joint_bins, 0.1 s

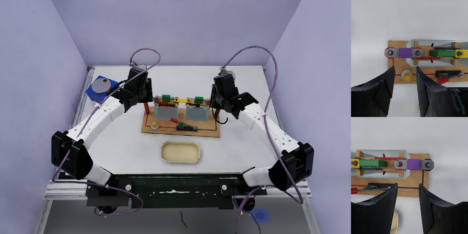R joints 25 79 70 -38 18 24, 341 -183 210, 72 1 -69, -6 -99 -8, 33. L joints -28 87 76 -33 -13 -23, 373 135 214, 73 -13 -67, -5 -99 15, 34. Camera -167 9 942, 50 -1 -86, 0 -100 0

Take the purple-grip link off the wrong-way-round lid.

127 129 126 132 129 127 98 128 131 128 130 127 130 98
